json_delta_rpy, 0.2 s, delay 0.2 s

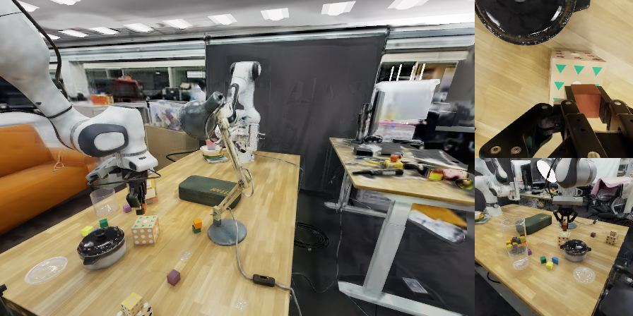R 536 83 127, 1 3 -100, 76 65 3, 26. Camera 200 -494 515, 82 47 -32, 50 -86 2

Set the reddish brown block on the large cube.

{"arm": {"position": {"x": -0.3, "y": -0.2, "z": -4.3}, "rotation": {"roll": 0.1, "pitch": -0.1, "yaw": -0.1}, "grip": 0.00}}
